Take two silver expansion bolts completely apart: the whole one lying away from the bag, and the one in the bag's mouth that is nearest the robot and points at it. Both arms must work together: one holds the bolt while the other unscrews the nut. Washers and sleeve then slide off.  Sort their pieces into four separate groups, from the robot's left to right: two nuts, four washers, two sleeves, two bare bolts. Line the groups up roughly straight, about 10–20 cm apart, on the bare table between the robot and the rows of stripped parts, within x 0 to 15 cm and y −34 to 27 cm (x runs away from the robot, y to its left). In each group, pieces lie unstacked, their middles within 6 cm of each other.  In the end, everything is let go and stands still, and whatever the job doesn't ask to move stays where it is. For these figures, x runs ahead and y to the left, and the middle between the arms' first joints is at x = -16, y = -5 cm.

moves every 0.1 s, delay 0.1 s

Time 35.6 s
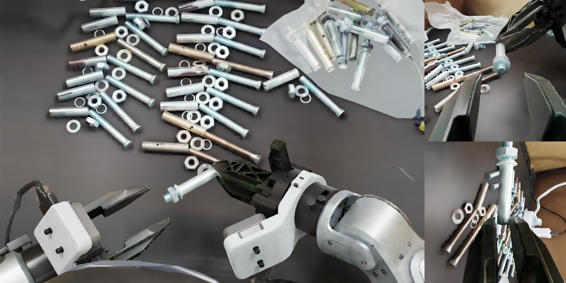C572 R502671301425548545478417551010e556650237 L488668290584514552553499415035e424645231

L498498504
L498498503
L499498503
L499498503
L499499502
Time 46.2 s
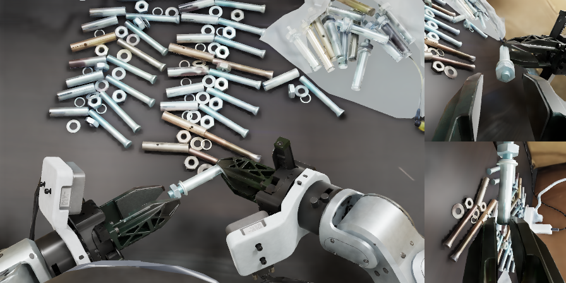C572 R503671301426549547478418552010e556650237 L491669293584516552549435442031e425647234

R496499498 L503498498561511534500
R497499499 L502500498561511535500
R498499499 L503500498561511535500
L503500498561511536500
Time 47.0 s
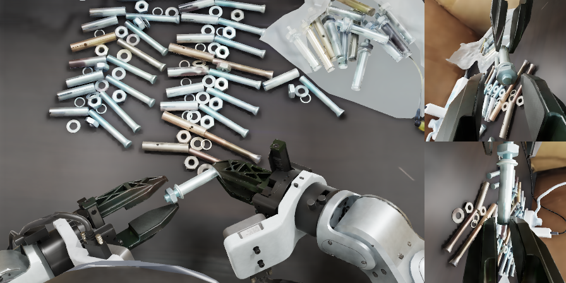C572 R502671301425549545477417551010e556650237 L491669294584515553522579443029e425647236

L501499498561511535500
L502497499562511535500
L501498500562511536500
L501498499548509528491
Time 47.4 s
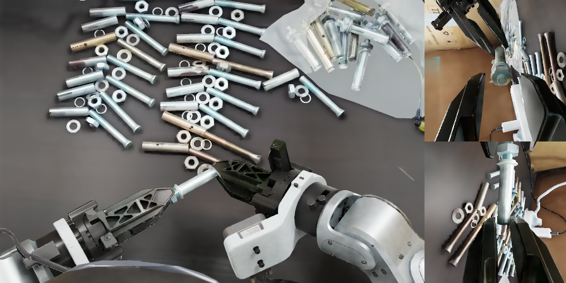C572 R502671301425549545477417551010e556650237 L491669293584514552478597509029e424647236

L502499498534507520491
L502498497512503507483
L502500497498501498487
L500501497486499492492
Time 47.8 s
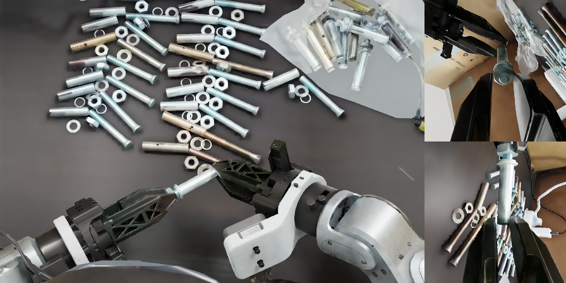C572 R502671301425549545478417552010e556650237 L491668294584514552461582542016e424646236

L498501496481498489494
L498501496465495480494
L499501497452493472494
R502500502 L500501498442492466490
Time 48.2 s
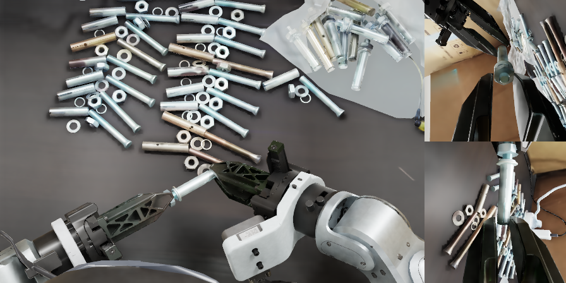C572 R502671300425548545477417551010e555650237 L491669293584514552474595516015e424646236

R502500502 L500500498440491464490
R502500502 L501500498440490464490
R502500502 L501499498440490464490
R502501501 L501499498439490463490
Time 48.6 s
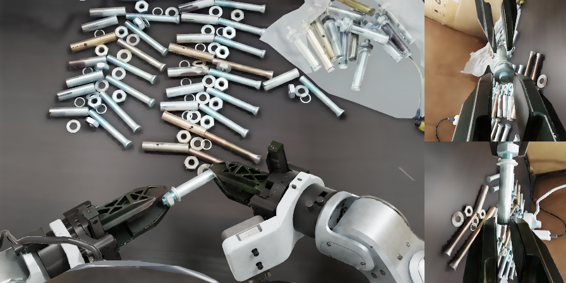C572 R502671300424548545478417551010e555650237 L490669293584515552516585450015e424647235

R502501501 L501499498439490463490
R502501501 L501499499439490463490
R502502501 L501499499439490463490
R502502501 L502499499439489464490
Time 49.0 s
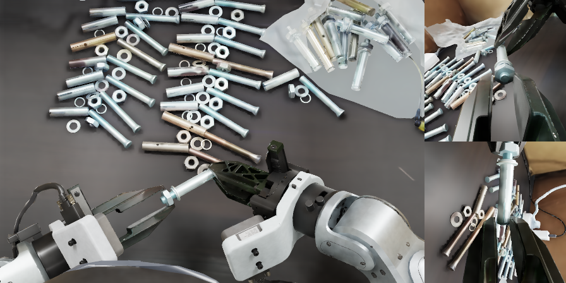C572 R501671300424547545478417551010e555650237 L490669292585515551548519415015e425647234

R501502500 L501499499440489464490
L501498499440490464490
L500497500440490464490
L500498500460493476490
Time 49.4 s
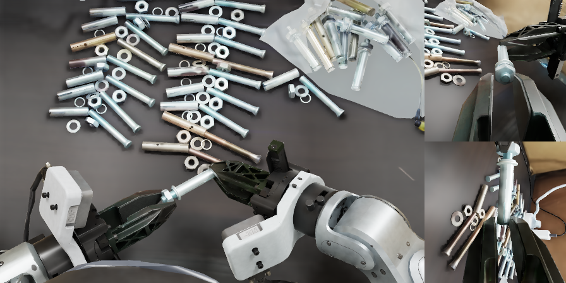C572 R502671300424548545478417551010e555650237 L491669292585515551549440436015e425647233

L500498501481496489490
L500498501496499497490
hold
hold
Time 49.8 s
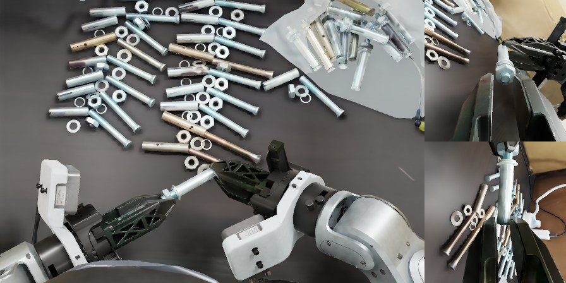C572 R502671300425548545478417551010e555650237 L491669292585515551540419457015e425647233

hold
L501499502506501503521
L502500502511501506521
L502501502531505518510
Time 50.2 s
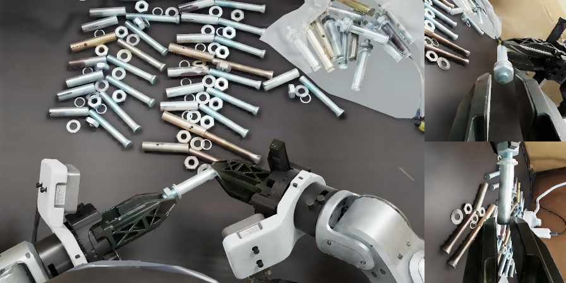C572 R503672301426549546478417552010e555650237 L491669292584514552541421455026e425647234

R496497497 L502502499546508527500
R496497498 L502501498557510534500
R497498499 L502501498560510535500
R498498499 L503501497560511535500
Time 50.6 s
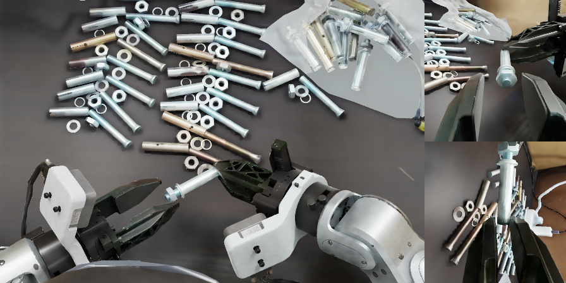C572 R503672301426549546477417552010e555650237 L491669293584514553554470422030e425648234

R498499500 L503502497560511535500
L503501497560511536500
L503502496560511536500
L502502496560512536500
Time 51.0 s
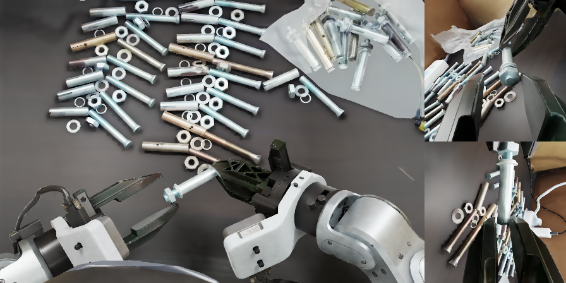C572 R502671301425548545478417551010e555650237 L491669294584514553541549423030e425648234

L501502498560511536500
L501501498560511536500
L501500498560511536500
L501499499561511536500
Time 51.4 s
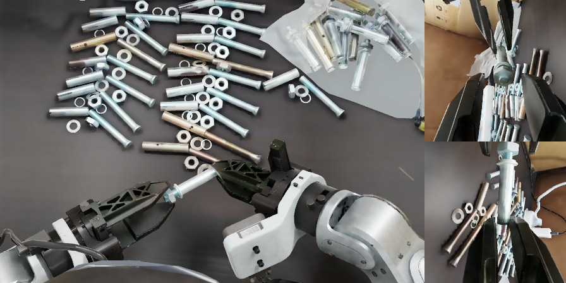C572 R502671301425549545478417551010e555650238 L491669293584514552500596474030e425647236

L501499500561510535500
L501499499548508527490
L502499497534507520490
L502499497513503507482
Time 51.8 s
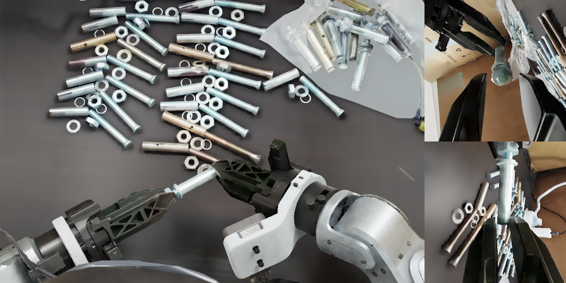C572 R502671301425548545478417551010e555650238 L491669294584514552463586535024e424647236

L502500497498501498487
L500500497486498492493
L498500496480498489494
L498500496465495480494
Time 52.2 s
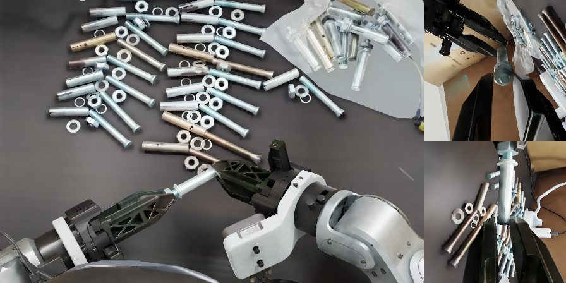C572 R502671301425548545477417551010e555650238 L491669293584514552464586535015e424646236

L499500497452493471490
R502500501 L500500498443491465490
R502500501 L501500498440490464490
R502499501 L501499499440490463490
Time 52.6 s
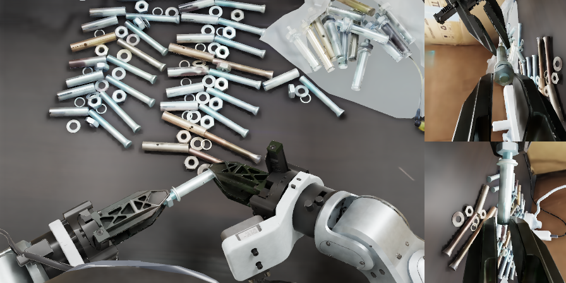C572 R501671300424548544477417551010e555650238 L490669293584515552494598482015e424646235

R502500501 L501499498439490463490
L501500498439490463490
L501500498439490463490
R502501500 L502500498439490463490
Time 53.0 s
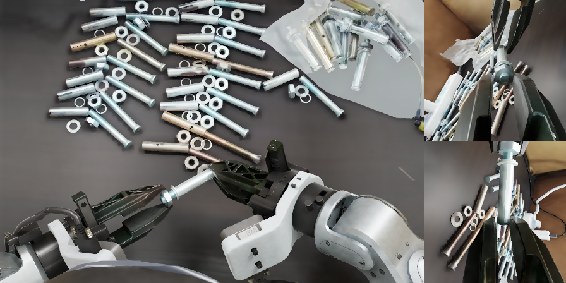C572 R501671300424548545478417551010e555650238 L490669293584515551535557426015e425647234

R502501500 L502500499439490463490
L502500498439490464490
L501500498439490464490
L501499498439490465490
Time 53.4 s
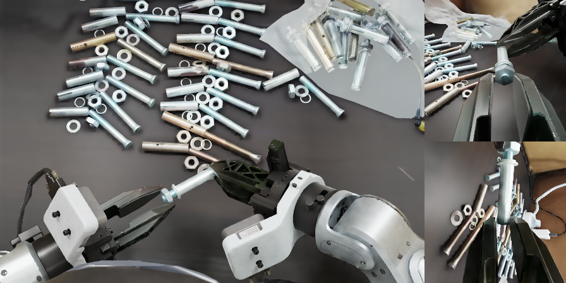C572 R502671300425548545478417551010e555650238 L491669292585514551553478418015e425647233

L500499499439490465490
L500499499460494477490
L500499499481497488490
L500500500495499497490
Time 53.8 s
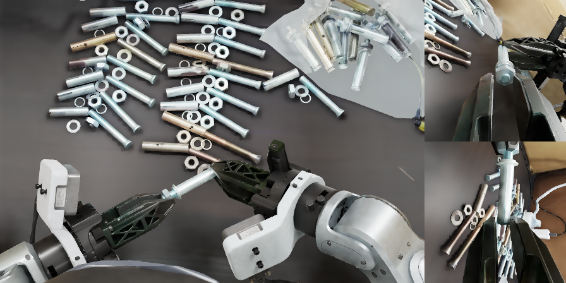C572 R502671300425548545478417551010e555650237 L491669292585514551541421454015e425647233

hold
L501500501505501503521
L502500502511502506521
L502501502530505518510
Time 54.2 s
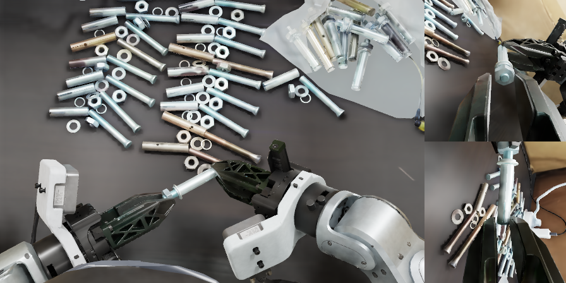C572 R503671301426549546477417551010e556650237 L491669292584514552541421454025e425647233

R496498499 L502502499546507527500
R496498499 L502502498557509534500
R496498499 L503501497560511535500
R497498499 L503501497560511536500
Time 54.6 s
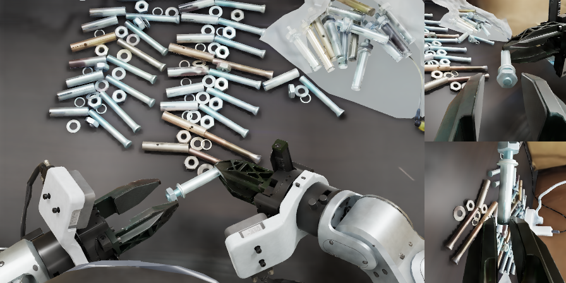C572 R503672301426549546477418552010e556650237 L490669293584514553555470422030e425648233

R497498500 L503501497560511536500
R498498500 L503501497560511535500
L503502496559512535500
L502503496559512536500
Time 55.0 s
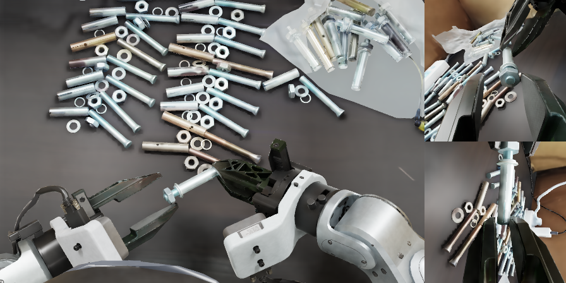C572 R502671301425549545477417551010e556650238 L491668294584514553541549423030e425648234

L501502497560511536500
L501501498560511536500
L501500498561511536500
L501499499561510536500
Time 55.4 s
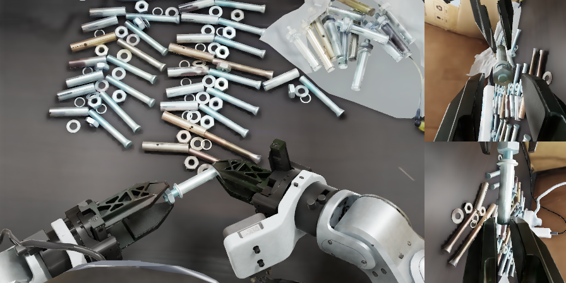C572 R502671301425548545478417551010e556650238 L491669293584514552500596474030e425647236

L501499499561510536500
L501499499548508528490
L502498498535507520490
L502499497512504507482
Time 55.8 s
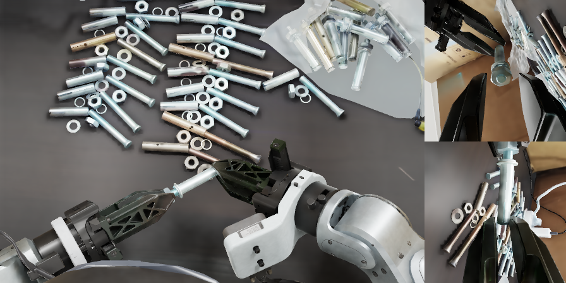C572 R502671301425548545478417551010e556650238 L491669293584515553463586535024e424647235

L502500497498501498487
L500501497486499492493
L498501496481498489494
L498501496465495480494
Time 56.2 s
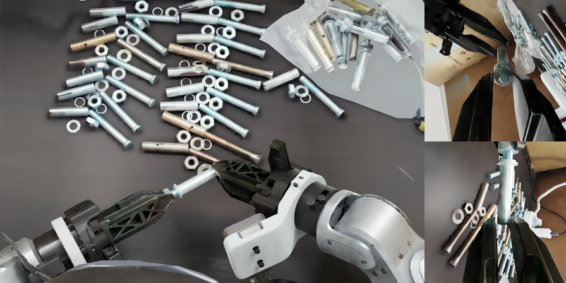C572 R502671301425548545477417551010e556650238 L491668293584514552464586535015e424646235

L499501497451492471490
L500501498442491466490
R501500501 L500501498440490464490
R501500501 L500500498440490464490
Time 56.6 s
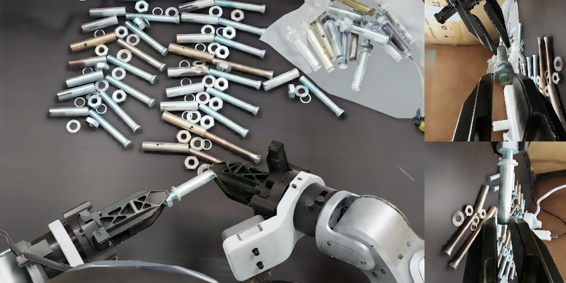C572 R502671300424548544477417551010e555650238 L490669293584515552494598482015e424646235

L501500498439490463490
R502501501 L501500498439490463490
R502502501 L501500498439490463490
R501502500 L501500498439490463490
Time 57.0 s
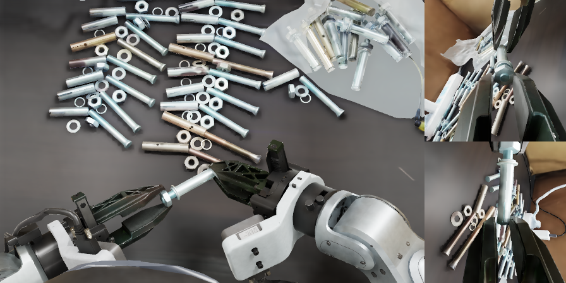C572 R501671300424548545478417551010e555650238 L490669292584515552535558426015e425647234

R502502500 L501500498439490463490
R502502500 L502500498438490464490
R502502500 L502500498438490464490
L501500498439490464490
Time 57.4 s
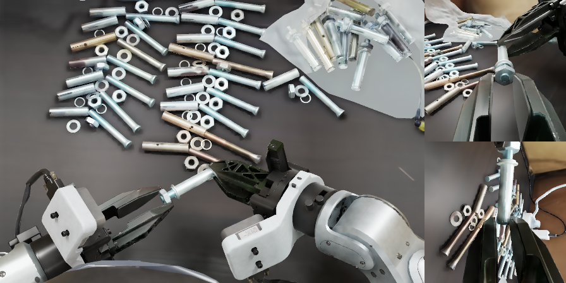C572 R502671300425548545478417551010e555650238 L490669292584515552554478418015e425647233

L501499499439490464490
L501499499460494476490
L501499499480497488490
L500500499496499497490
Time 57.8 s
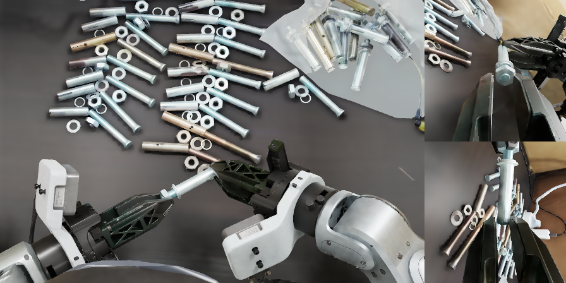C572 R502671300425548545478417551010e555650238 L490669292585515551541421454015e425647233

hold
L501500501505501503521
L503500502510501506521
L503501501530505517510
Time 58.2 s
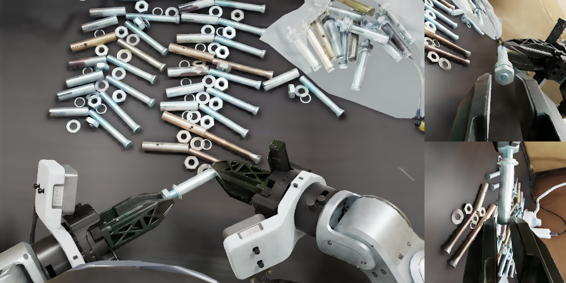C572 R503672301426549546478417552010e556650237 L490669292584514552541421454026e425647233

R494497498 L503502499546508527500
R494497498 L502501498557510534500
R495497498 L502502497559510536500
R496497499 L502501497560511536500
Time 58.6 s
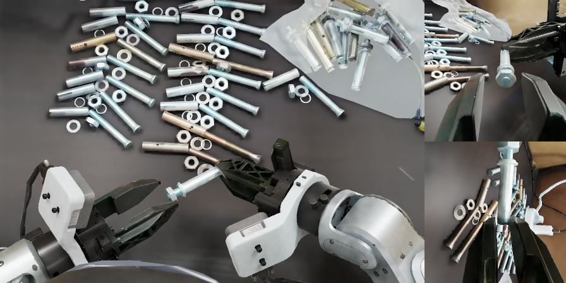C572 R503672301426549546477418552010e556650237 L490669293584514553554470422030e425648233

R497497499 L503502497560511536500
R498499500 L503501497560511535500
L503502496560512535500
L503502496559512536500
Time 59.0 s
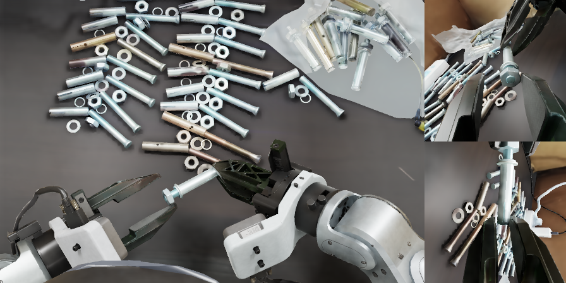C572 R502671301425549545477417551010e556650237 L490669294584514553541549423030e426648234

L501502497560511536500
L500501498560510536500
L501499498561511536500
L501499499561511536500
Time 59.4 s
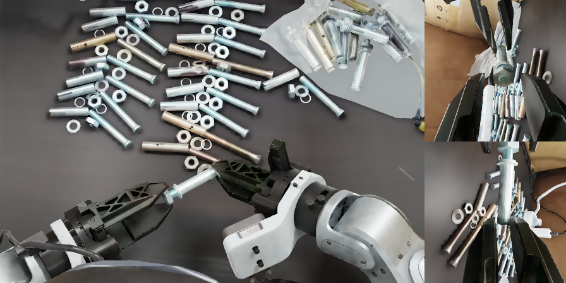C572 R502671301425548545477417551010e555650238 L491669293584514552500597474030e425647235

L501499499561510536500
L501499499548508528490
L502499498534507520490
L502499497512504507482
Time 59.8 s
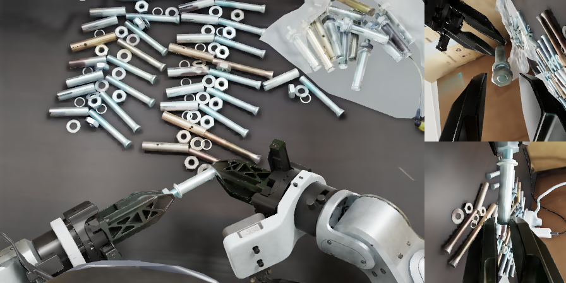C572 R502671301425548545478417551010e555650238 L490669293584515552463586535024e424647235

L502499498498501498487
L500500497487498492493
L498500496481497488494
L498500497466495479494
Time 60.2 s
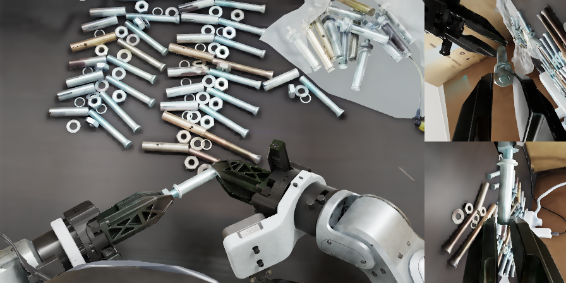C572 R502671301425548545477417551010e555650238 L490669293584514552464586535015e424647235

L499500498452493471490
R502500501 L500500498442492466490
R502500501 L500500498440491464490
L501499499440490464490
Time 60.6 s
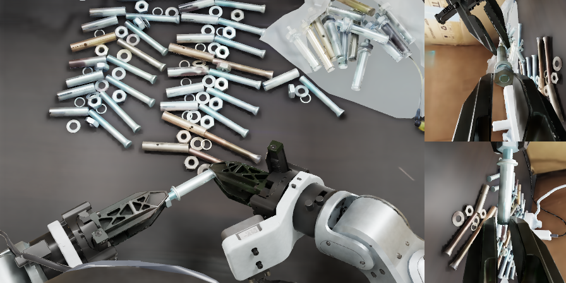C572 R502671300425548544477417551010e555650238 L490669292584515551494598482015e424646235

R502500501 L501500499439489463490
L501500498439490463490
L501500498439490463490
L501500499439490464490
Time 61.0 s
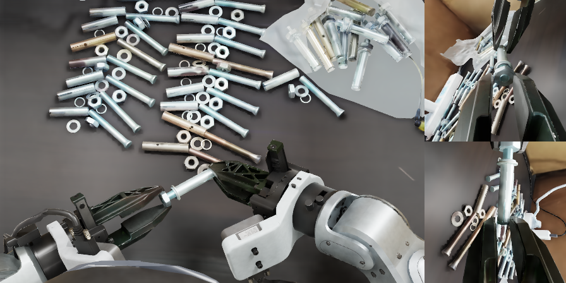C572 R501671300424548545478417551010e555650238 L490669292584515551535557426015e425647234

L501500499439490464490
L502500498438489464490
L501500498438490464490
L501500498439490464490
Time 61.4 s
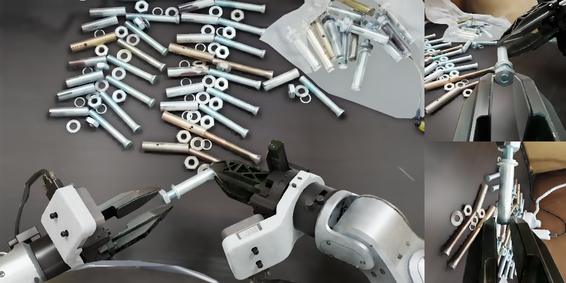C572 R502671300425548545478417551011e555650238 L490669292584514552554478419015e425647232

L501500498440490465490
L501499499460494477490
L501499499480497489490
L500499499495500497490
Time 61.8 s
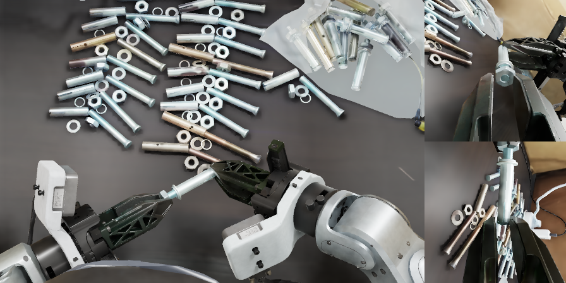C572 R502671300425548545477417551010e555650238 L490669292584515552542422454015e425647233

hold
L502501500505501503521
L503501501510502506521
L503501501530505517510
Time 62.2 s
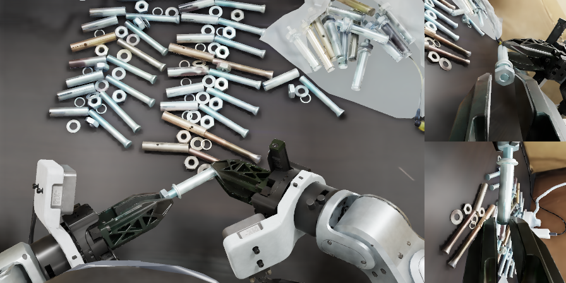C572 R503671301425548546478417551010e555650238 L490669292584514552542421454025e425647233

R496499498 L503502499545508527500
R496499498 L502502499556510533500
R497499498 L502502498559510535500
R497499499 L502502497546509528490
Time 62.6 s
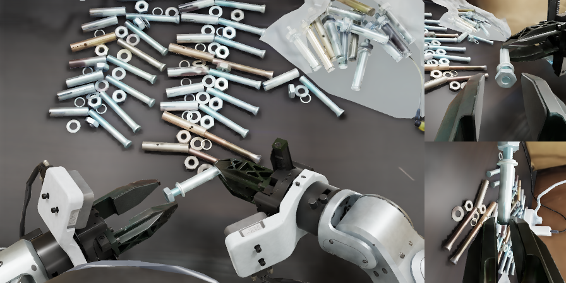C572 R503671301426549546478417552010e556650237 L490669293584514553554469422030e425648233

R498500499 L503501496534507520490
L502501497512503507482
L502501498498500499487
L500501498486498492493
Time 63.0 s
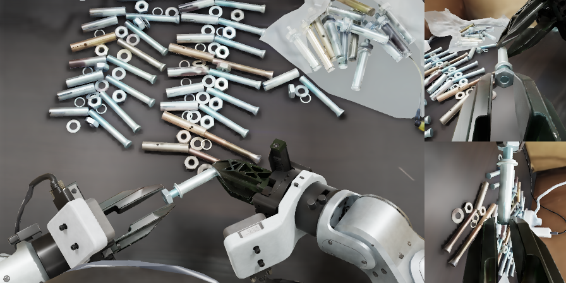C572 R502671301425548545478417551010e556650237 L490669293584514552551508414016e425648233

L498500497481497489494
L498500497466494480494
L499500498452492473490
R501499501 L500500499443491467490
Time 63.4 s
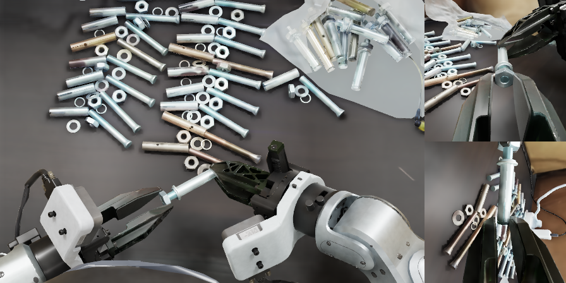C572 R502671300425548545477417551010e555650237 L490669292584514552554475419015e425647232

R501499501 L501500498441491465490
R501500501 L501500499460494477490
R501499501 L501500499480497489490
L501500499495500497490
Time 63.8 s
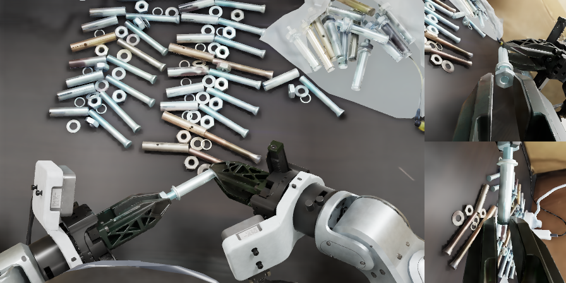C572 R502671300425548545477417551010e555650237 L490669292584515552542421454015e425647232

hold
hold
hold
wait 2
L502501500505501503521
